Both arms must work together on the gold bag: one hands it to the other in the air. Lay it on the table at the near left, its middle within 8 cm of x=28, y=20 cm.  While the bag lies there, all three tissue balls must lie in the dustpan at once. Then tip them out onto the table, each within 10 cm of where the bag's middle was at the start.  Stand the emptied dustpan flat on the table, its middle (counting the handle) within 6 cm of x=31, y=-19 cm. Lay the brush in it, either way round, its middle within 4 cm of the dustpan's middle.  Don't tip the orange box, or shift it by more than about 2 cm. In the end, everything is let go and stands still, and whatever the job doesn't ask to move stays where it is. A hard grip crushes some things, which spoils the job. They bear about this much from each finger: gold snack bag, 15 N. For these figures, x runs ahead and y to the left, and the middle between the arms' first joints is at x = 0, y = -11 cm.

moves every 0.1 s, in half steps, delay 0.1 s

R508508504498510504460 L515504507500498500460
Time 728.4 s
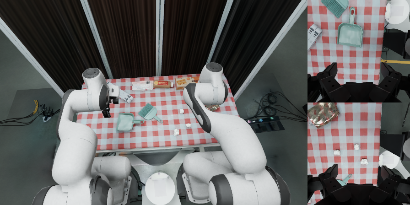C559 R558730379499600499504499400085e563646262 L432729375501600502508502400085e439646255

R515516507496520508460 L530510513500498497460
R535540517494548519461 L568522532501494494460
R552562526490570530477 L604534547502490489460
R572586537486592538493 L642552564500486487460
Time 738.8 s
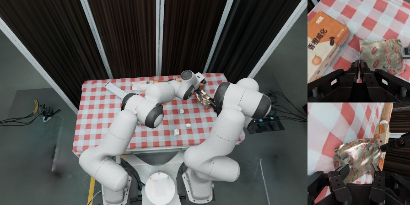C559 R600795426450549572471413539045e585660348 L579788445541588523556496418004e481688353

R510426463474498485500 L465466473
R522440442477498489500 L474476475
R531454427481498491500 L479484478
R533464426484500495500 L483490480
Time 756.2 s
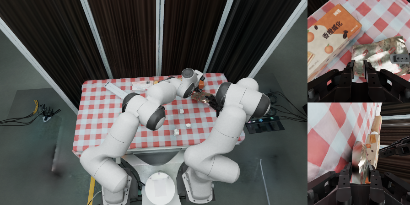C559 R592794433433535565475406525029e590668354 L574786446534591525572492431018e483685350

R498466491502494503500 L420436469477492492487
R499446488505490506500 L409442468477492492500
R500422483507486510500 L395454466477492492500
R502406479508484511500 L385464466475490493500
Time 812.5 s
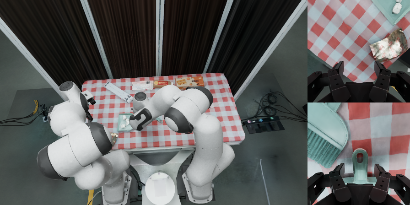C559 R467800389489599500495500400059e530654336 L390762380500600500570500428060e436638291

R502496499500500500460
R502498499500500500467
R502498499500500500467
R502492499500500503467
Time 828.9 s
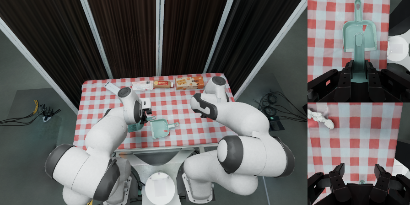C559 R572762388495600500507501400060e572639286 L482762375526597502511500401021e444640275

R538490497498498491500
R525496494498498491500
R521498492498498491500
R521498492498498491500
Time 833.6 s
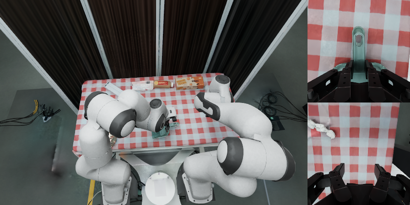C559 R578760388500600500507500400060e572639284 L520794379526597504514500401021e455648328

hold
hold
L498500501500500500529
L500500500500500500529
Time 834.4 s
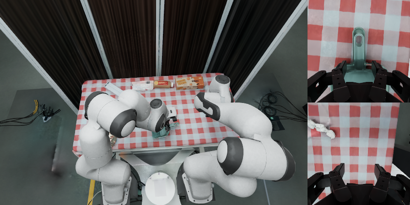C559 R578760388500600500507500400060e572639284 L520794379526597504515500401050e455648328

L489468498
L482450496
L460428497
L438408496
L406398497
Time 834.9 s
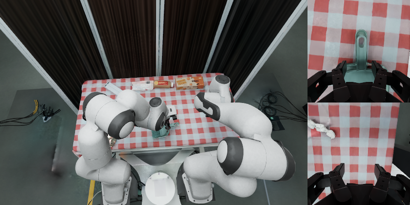C559 R578760388500600500507500400060e572639284 L520792380527596504516500401050e454647326

L380394496
L372402492501504504500
L374410488
L398430483
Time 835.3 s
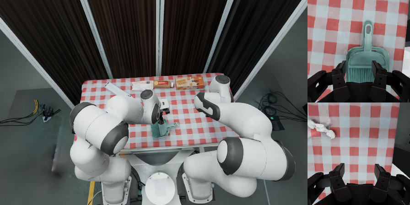C559 R578760388500600500507500400060e572639284 L509779384527596503516499401050e449641311

L423446480
L453468477
L475482476
L487490475
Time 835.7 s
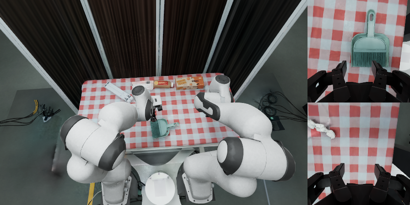C559 R578760388500600500507500400060e572639284 L496770385524597505517501401050e447638297

L491494477498506497500
L491494477499506496500
L490492483
L490492487
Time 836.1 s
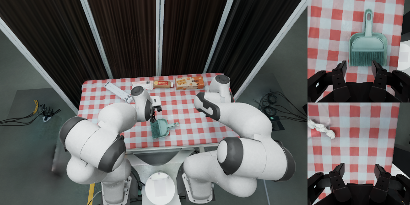C559 R578760388500600500507500400060e572639284 L496770383526597503516499401050e447638296

L492492493
L498494497
hold
L504502502
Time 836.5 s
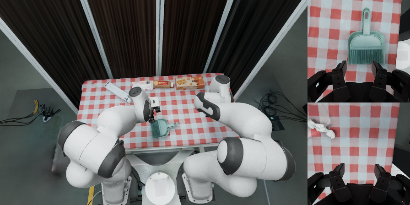C559 R578760388500600500507500400060e572639284 L494769382526597504514500401050e447638292

L504504502
L504506502
L504504502
L504504502
L504504502
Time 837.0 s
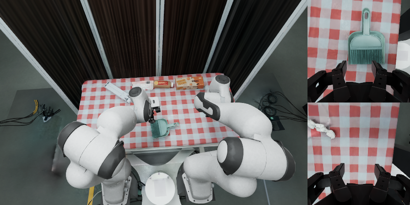C559 R578760388500600500507500400060e572639284 L494769381526597504514501401050e447638292

L502504503
L502504503
L502504503
L502504503
L505504504
L504502505
L504502505
L504500505
L502498506
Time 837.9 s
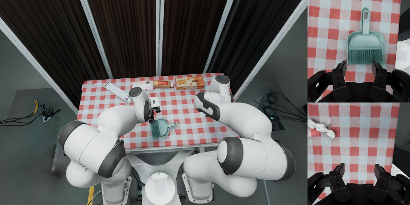C559 R578760388500600500508500400060e572639284 L494769381526597503514500401050e448638293

L501498504
hold
hold
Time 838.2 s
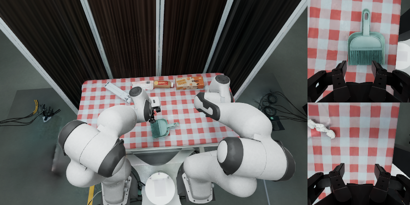C559 R578760388500600500508500400060e572639284 L495769382526596503514500401050e448638293

done
